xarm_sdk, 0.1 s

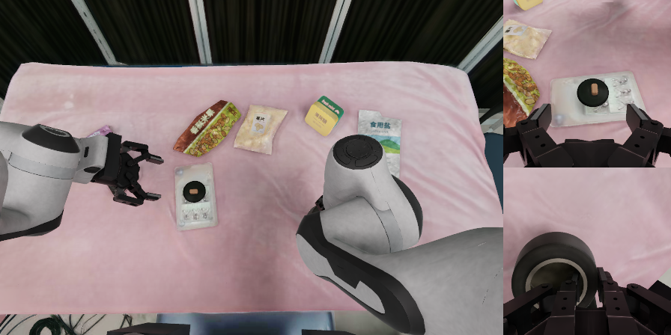R 309 -209 106, -15 -16 -98, -65 -73 22, 17. L 412 221 110, 6 -71 -70, -100 -6 -3, 81. Camera 150 -8 862, 37 1 -93, 4 -100 1
right.set_servo_cartesian([308.7, -208.9, 105.8, 167.4, 0.1, -41.6])
right.set_gripper_position(172)
left.set_servo_cartesian([412.4, 221.3, 109.6, -177.3, -45.3, -88.5])
left.set_gripper_position(810)

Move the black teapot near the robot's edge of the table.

right.set_servo_cartesian([286.8, -172.1, 111.6, 168.0, 0.2, -42.2])
right.set_gripper_position(0)
left.set_servo_cartesian([405.9, 240.6, 125.4, -180.3, -44.7, -86.9])
left.set_gripper_position(812)
